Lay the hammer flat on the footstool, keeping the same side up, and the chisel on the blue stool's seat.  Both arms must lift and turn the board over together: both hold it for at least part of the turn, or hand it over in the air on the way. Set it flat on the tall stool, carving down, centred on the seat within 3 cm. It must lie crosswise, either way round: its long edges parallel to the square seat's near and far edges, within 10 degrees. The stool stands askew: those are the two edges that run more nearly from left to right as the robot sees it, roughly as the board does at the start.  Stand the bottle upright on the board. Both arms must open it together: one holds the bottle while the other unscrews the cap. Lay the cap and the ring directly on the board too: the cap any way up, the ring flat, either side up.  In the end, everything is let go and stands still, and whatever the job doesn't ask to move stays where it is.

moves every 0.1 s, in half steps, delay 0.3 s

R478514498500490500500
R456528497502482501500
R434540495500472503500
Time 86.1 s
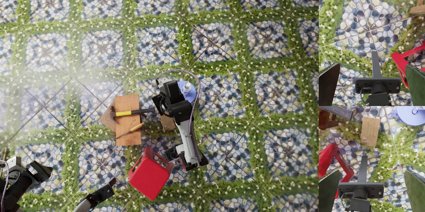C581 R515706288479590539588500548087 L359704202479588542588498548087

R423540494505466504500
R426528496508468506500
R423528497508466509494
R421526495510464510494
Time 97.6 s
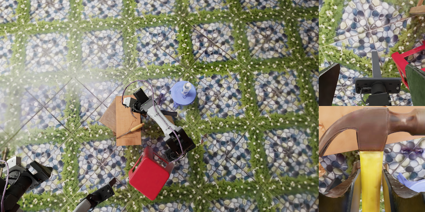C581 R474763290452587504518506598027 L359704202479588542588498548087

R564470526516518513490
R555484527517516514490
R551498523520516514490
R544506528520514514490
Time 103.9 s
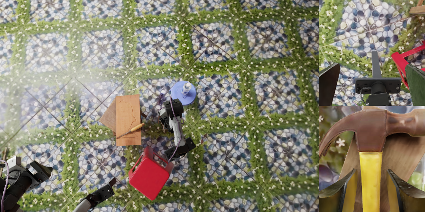C581 R517833276465586536575503566038 L359704202479588542588498548087

R499460489496498499510
R495452481493494499500
R480430476493484502500
R467414474492474507500
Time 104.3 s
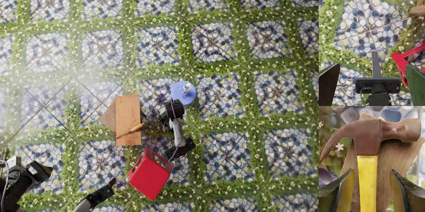C581 R516828278464585539575501567048 L359704202479588542588498548087

R454402465492462509500
R448400453490454510500
R447404439484450507500
R449408430479448506500
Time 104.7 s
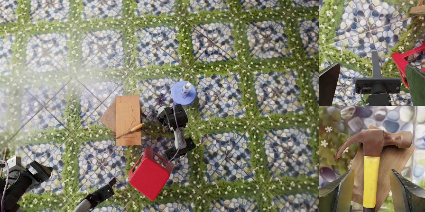C581 R510813281456580540567500574048 L359704202479588542588498548087

R448408434479448506505
R447404442482446506505
R446400443484446507505
R447398442484446507500
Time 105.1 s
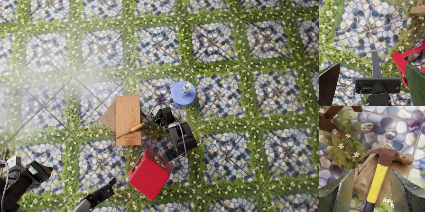C581 R501797278444577531549501587049 L359704202479588542588498548087

R447406442485446509500
R447414442487446507500
R448430440488448508500
R447436442491448511500
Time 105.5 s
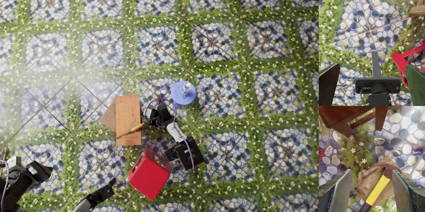C581 R489779274433573512521503598054 L359704202479588542588498548087

R446442446493448512505
R445444450494448513505
R443446453494446513505
R445448453493446512500
